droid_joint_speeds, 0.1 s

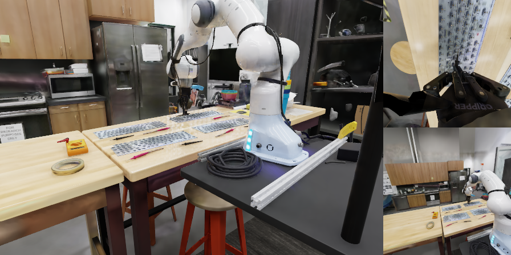R joints -6 44 -11 -96 15 138 -112, 647 -178 34, 0 3 -100, -100 6 0, 10. Camera -413 720 358, 71 -64 -29, -67 -74 -1

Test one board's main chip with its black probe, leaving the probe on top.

[0.01, 0.09, -0.01, 0.02, 0.02, 0.08, 0.00, 1.00]
